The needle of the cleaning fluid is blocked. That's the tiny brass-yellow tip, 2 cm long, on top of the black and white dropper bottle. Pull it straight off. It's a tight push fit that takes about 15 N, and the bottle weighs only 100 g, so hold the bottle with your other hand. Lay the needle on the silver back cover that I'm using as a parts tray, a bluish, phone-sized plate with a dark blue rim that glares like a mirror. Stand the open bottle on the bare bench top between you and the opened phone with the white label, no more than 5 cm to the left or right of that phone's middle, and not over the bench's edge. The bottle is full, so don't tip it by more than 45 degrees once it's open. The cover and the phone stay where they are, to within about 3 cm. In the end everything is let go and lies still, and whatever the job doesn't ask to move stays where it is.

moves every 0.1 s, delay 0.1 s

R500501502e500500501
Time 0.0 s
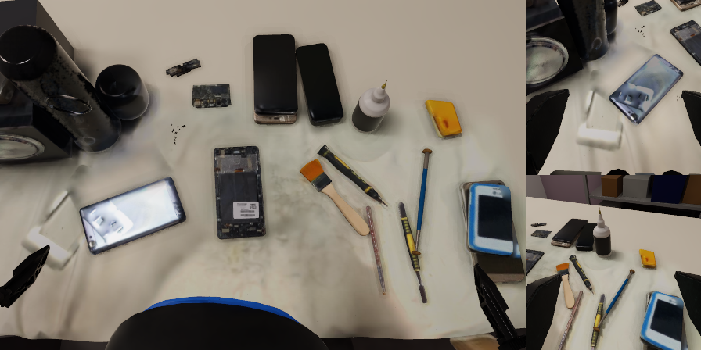C574 R567630264467524592594503533082e550639200 L431636268536560572590497458082e429634208

R501503508501500501500e501501504
R503507516502500502500e502503508
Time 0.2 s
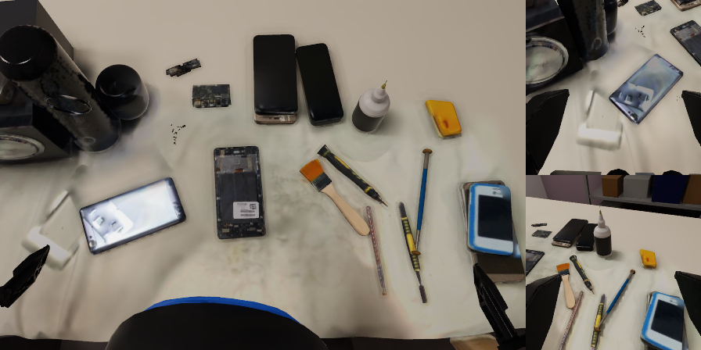C574 R566630264467523592594504533082e550639200 L431636268536560572590497458082e429634208

R503512525503500503500e503504511
R502517533503499504500e504504515
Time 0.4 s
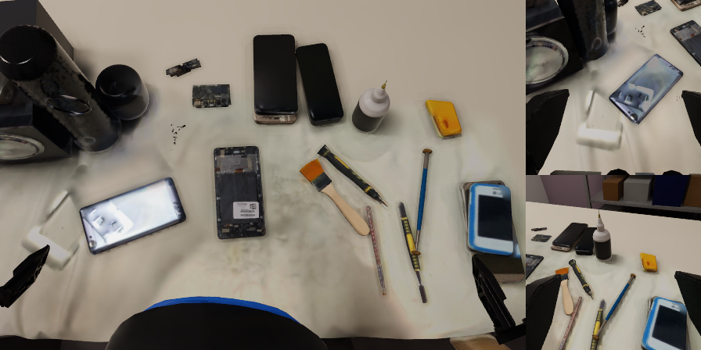C574 R567631267467521592594505533082e550640202 L431636268536560572590497458082e429634208

R498521540502499504500e505504518
R494526545501499504500e505504520
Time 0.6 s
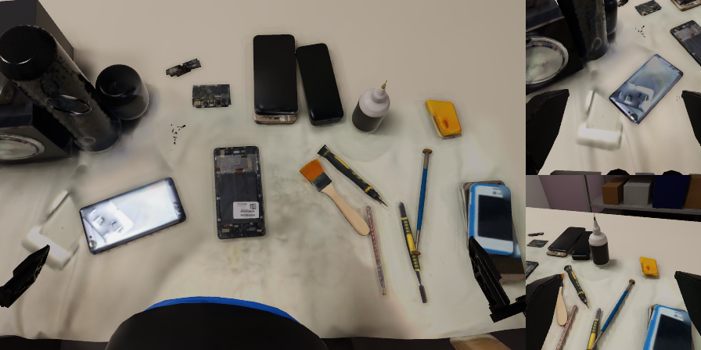C574 R567634273466518592594507533082e551641205 L431636268536560572590497458082e429634208

R488530548e504504522
R481533549499498501500e503504523
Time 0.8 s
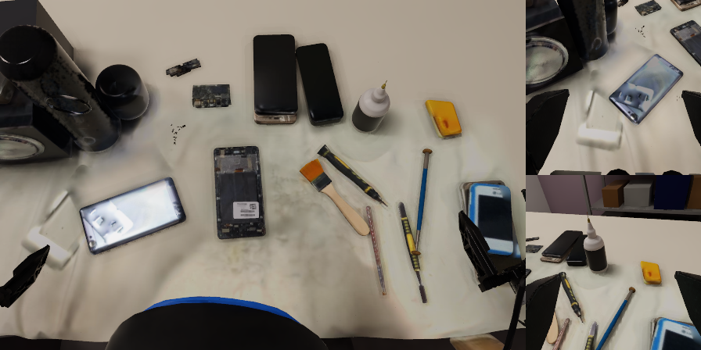C574 R567639282466516593594510533082e552642208 L431636268536560572590497458082e429634208

R475535548499497499500e503503524
R470536546498496498500e503502524
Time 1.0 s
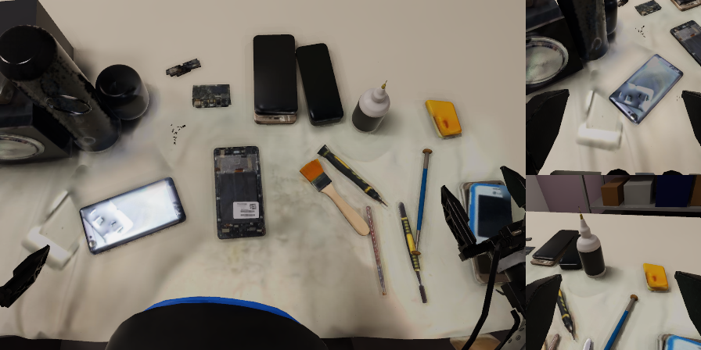C574 R564645290465516592594511533082e552642213 L431636268536560572590497458082e429634208

R467535541498496496500e502501524
R465532535498496494500e501500522
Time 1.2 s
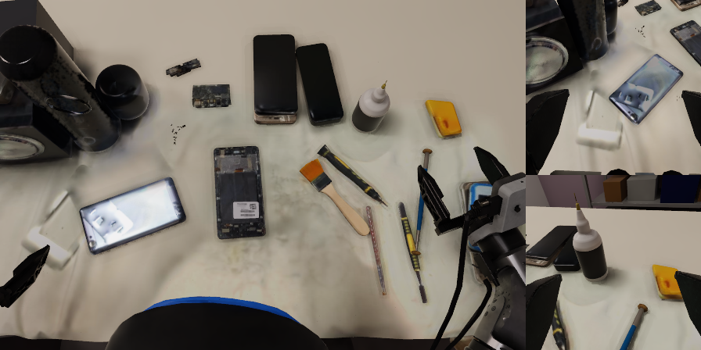C574 R559652298464518591593511535082e553643217 L431636268536560572590497458082e429634208

R467529528498496492500e501500519
R470524522499497491500e501499517
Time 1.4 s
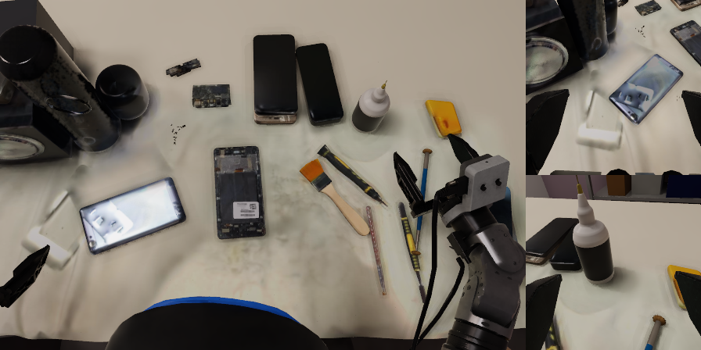C574 R553658304462521590593509536082e553643221 L431636268536560572590497458082e429634208

R475519517500497492500e500499515
R481513513501497494500e500499512
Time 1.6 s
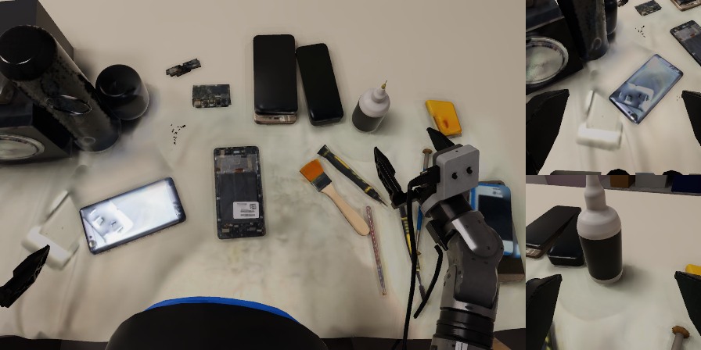C574 R548663308462524589592506538082e553643223 L431636268536560572590497458082e429634208

R488506509501498495500e500499509
R494500505501498497500e501499505
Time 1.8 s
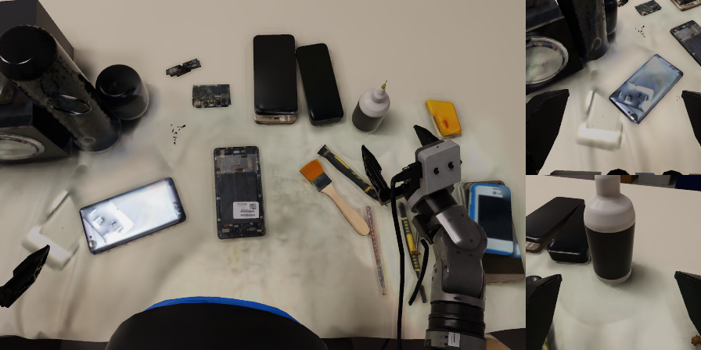C574 R545666309462526589592504539082e553643225 L431636268536560572590497458082e429634208

R497496504
R498494504
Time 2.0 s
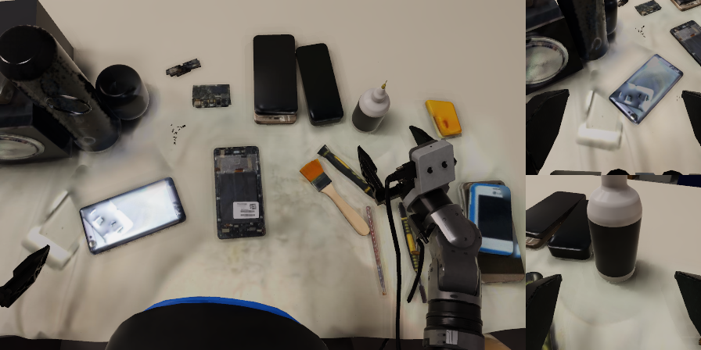C574 R545667310462527588592503539082e553643225 L431636268536560572590497458082e429634208

R499493504
R499493504503499499500
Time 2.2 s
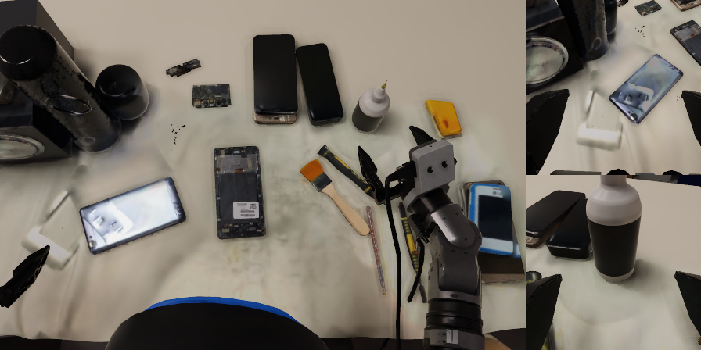C574 R545667310462527588592503539082e553642226 L431636268536560572590497458082e429634208

R499493504503499499500
R499494503
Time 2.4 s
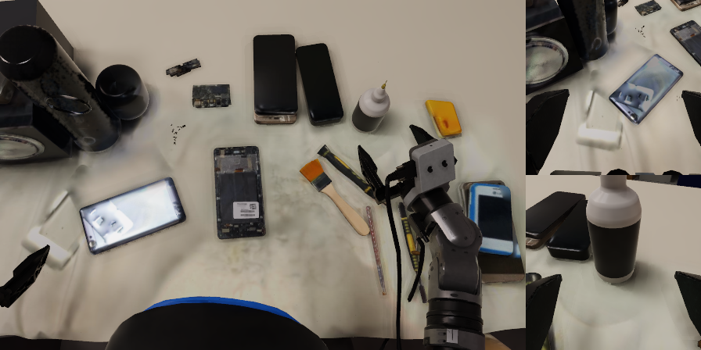C574 R545666310461527588592502539082e553642226 L431636268536560572590497458082e429634208

R500497502
R500498501
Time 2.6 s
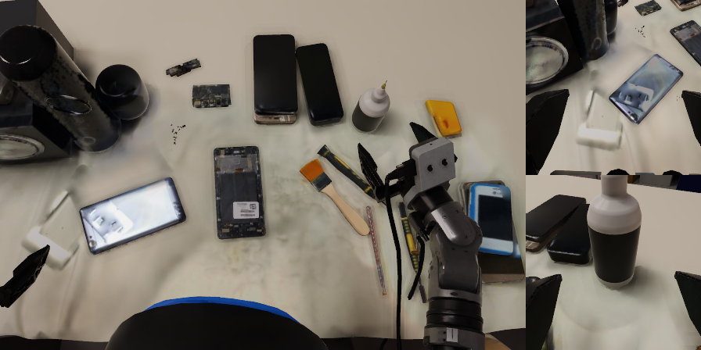C574 R545666310461526588592501540082e553642226 L431636268536560572590497458082e429634208

hold
hold
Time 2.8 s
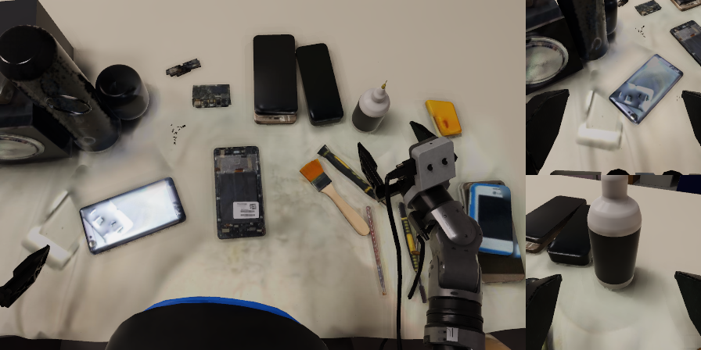C574 R544666311461526588592501540082e553642226 L431636268536560572590497458082e429634208

hold
R497500506500501500494 L506500499501502500495
R495500511500500500494 L512501499501505499495
R492503514 L517501498502507500500
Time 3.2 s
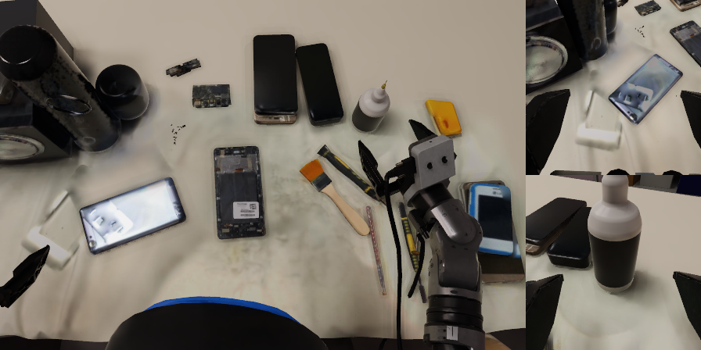C574 R544665312461525589592500540078e553642227 L431636267536559572590497457079e429634208

R491507512 L519501498502508500500
R491506512 L520500498502508500500e502498492
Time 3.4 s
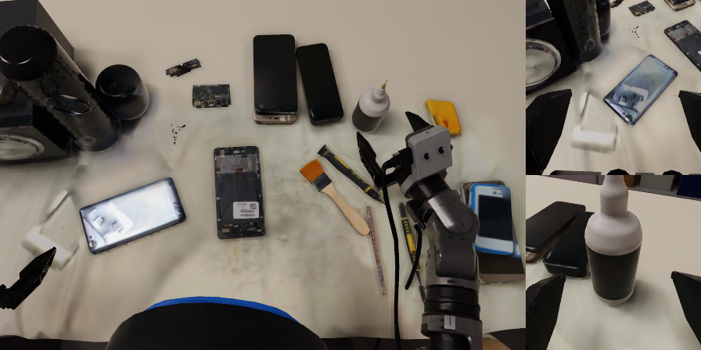C574 R543665315461525589591500540077e552642230 L434637267538559571589497454078e430635207

R491505513 L520500499502508500500e501496491
R491505513 L520500498502508499500
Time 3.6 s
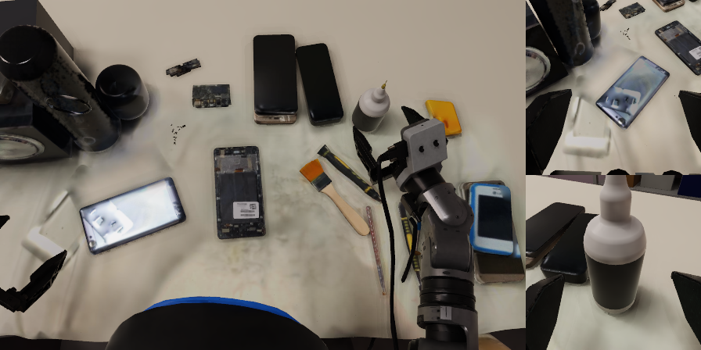C574 R542665317461525589591500540077e551642233 L437637267542558570587497450078e431635206

R492506509499500500484 L518499499503511499494
R494506507499500500484 L518500498503513499494
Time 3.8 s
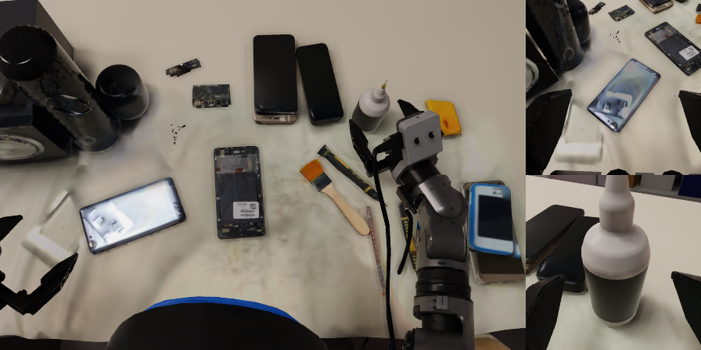C574 R541665320461525589592500540073e551642235 L440637266545557569584497446077e431635205

R494506506499500500492 L519501497503516498500
R495504504499500501460 L519502497503516497493e500494491
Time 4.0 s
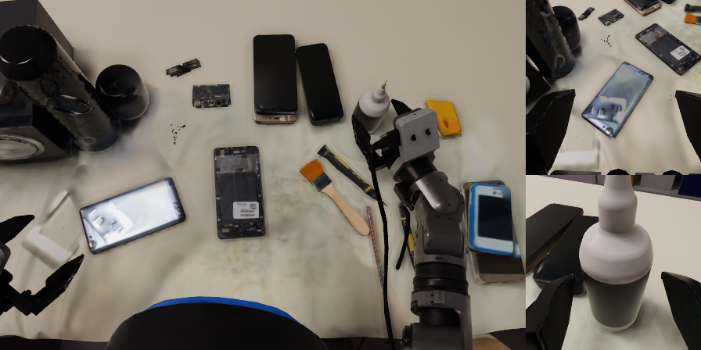C574 R540666321461526589592500540062e550641236 L443637266551555566580498440073e432635204

R495503501499500501460 L519502497503516497494e498491491
R496502500500500501460 L519501497503516497500
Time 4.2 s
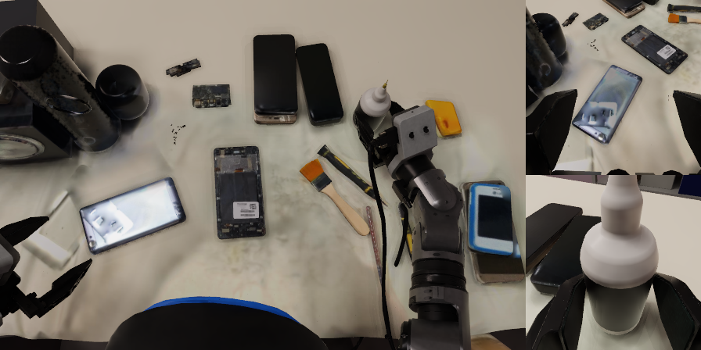C574 R540666321461526589592500540045e550641237 L446638265558554561574498433068e432634203

R496501500500500501460 L520499498504516497494
R496502500500500501460 L519501497503517497494
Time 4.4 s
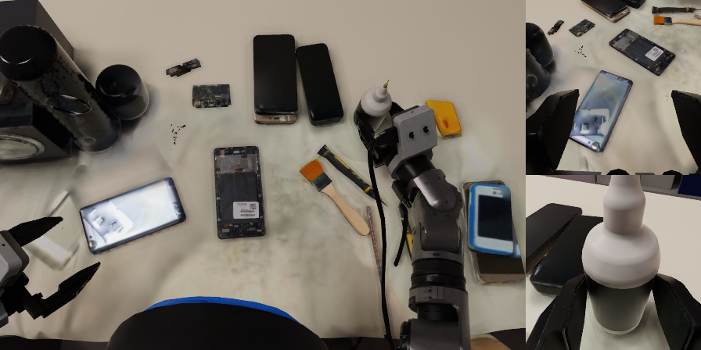C574 R540666321462526589592500540044e550641237 L449638265564552557567498426066e431633202

R496502500499500500460 L519501497503517496500
R497496499 L518502497503515497493e493492500
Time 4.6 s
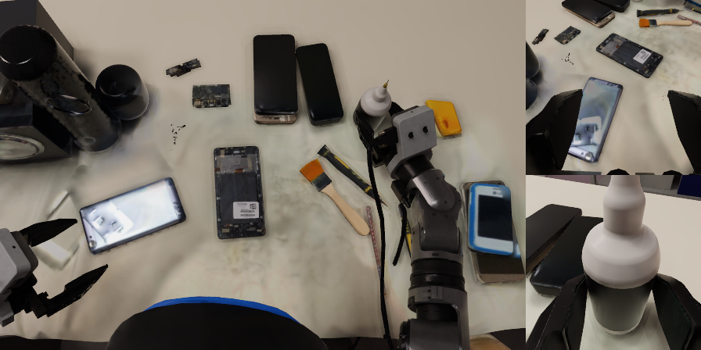C574 R540666322462525589592500539044e550641237 L452638265570549551560498420062e431633203

R497491499 L518502497502514497494e492490499
R499487499 L519501497502514496500
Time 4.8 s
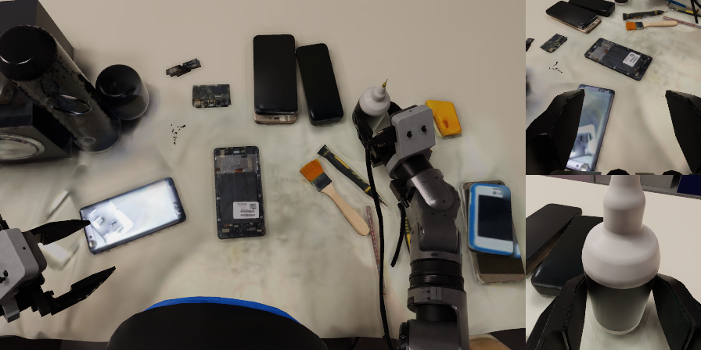C574 R539666321462527589592501539044e550641237 L455639264575548545552498415057e430633203

R501485501 L516499499503512496500
R501484500 L513500498502509497494
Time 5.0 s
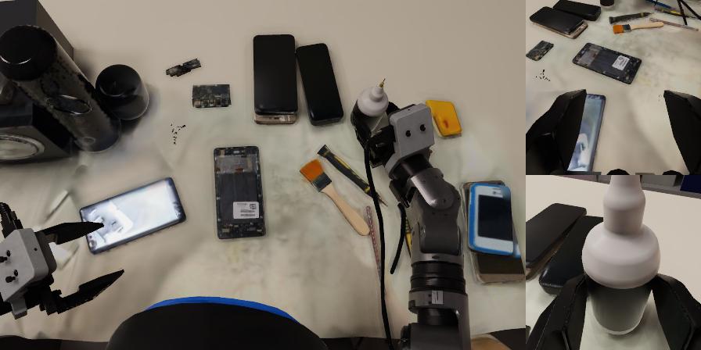C574 R539665321461528588592501540044e550642236 L458639264579546540546498411056e429631204

R501485499 L511500498501506498494e495493500
R501485498 L509500498501505499500e495492499
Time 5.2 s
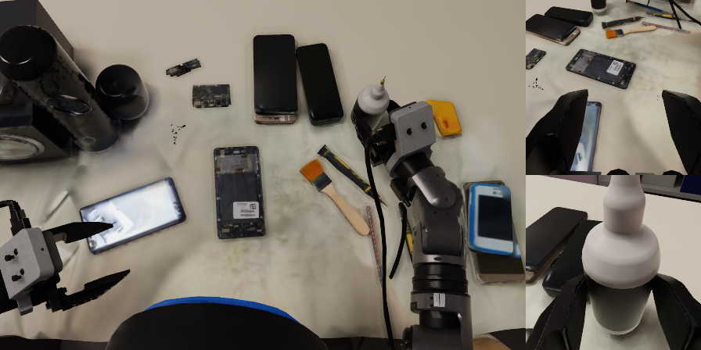C574 R538663321461528588592500540044e550641235 L460640263582545536541498409052e429631204

R501485498 L509499498501505498500
R501486498 L509499499501504498500
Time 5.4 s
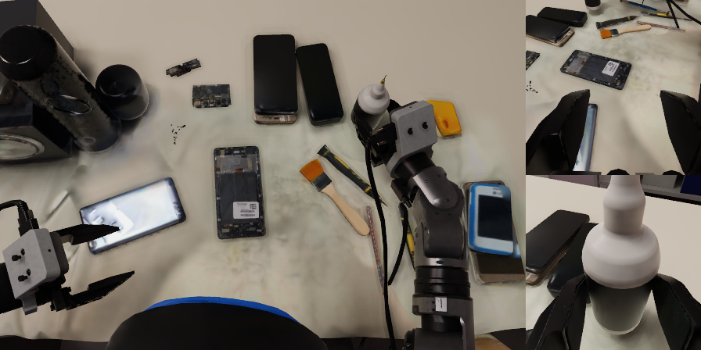C574 R538661320461528588592500540044e551642234 L461640263583545534539498408051e428630204

R502487499 L508499499501503499500
R502488499 L507499499501503499500
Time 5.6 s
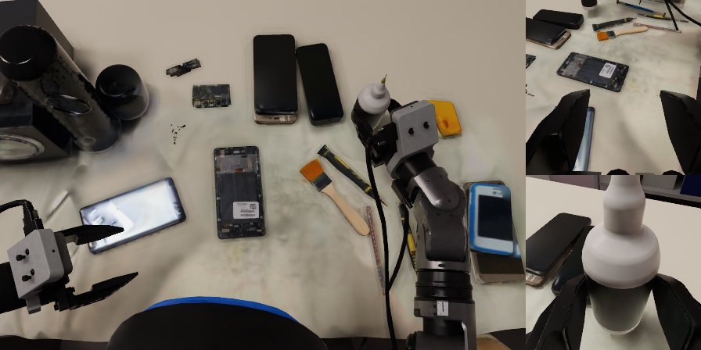C574 R538660319461528588592500540044e551642234 L462640263584544532537497407051e428630204

R502489499 L507498499501504499500
R502489499 L507499499501504499500e495494501
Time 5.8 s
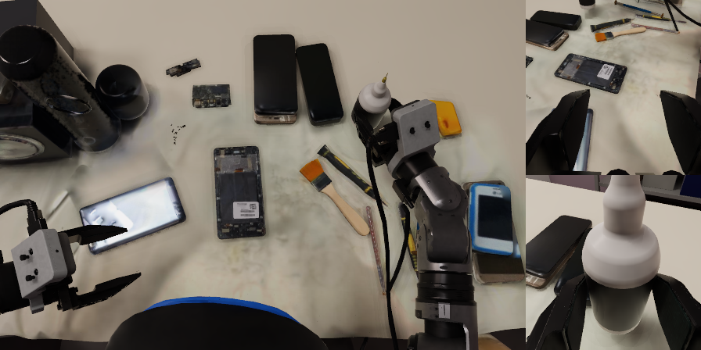C574 R538659319461528588592500540044e552642233 L463640263584544531536497407051e428630205

R502490500 L506499499501503499500e495493500
R502491500 L505498499501502498500
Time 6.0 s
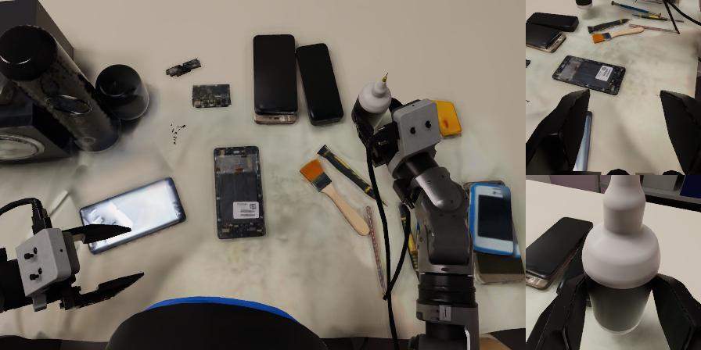C574 R538657319461528588591500540044e552642233 L464641263585544530534498406051e427629205

R502492500 L505498500501502498500
R503491500 L505498499
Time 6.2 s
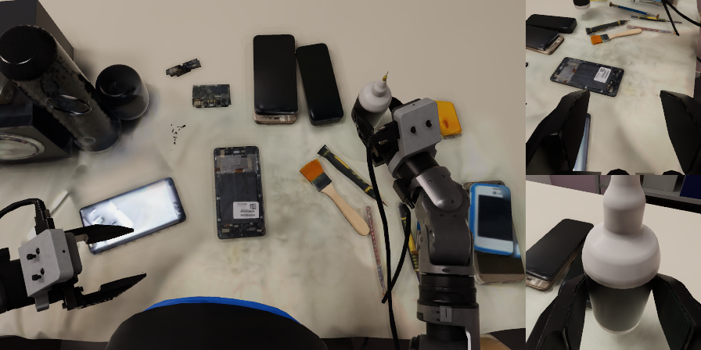C574 R537657319461528588591501540044e552641233 L464641263585543529533498406051e426629205

R503491499 L504499499501502499500
R503492499 L505498499
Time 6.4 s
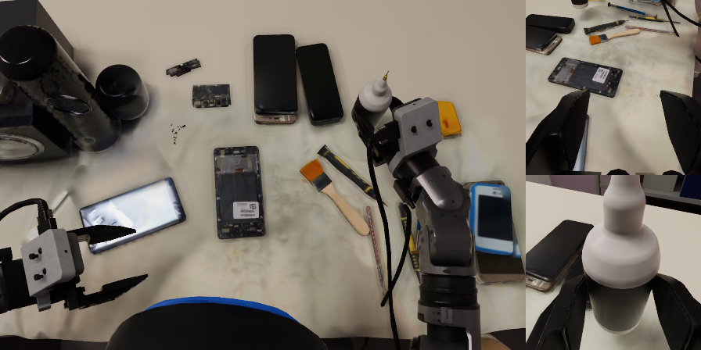C574 R537656318461528588591500540044e552641233 L465641262586543528533497406051e426628205

R502492499 L505498499501503499500
R503492500 L505498500501503499500
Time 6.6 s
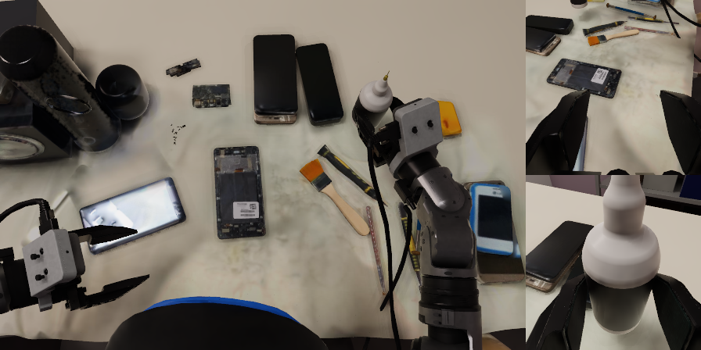C574 R537655318461528588591501540044e552641232 L465641262586542528532497405051e426629205

R502491500 L505499500501503499500
R503492500 L504499500
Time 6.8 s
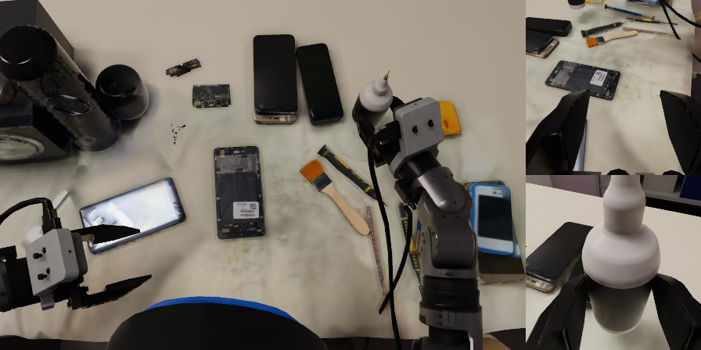C574 R537654318461528588591501540044e553641232 L466641262587542527531497405051e426629205

R502492499 L504499499e497495500
R503493499 L503499499501502500500e496495500
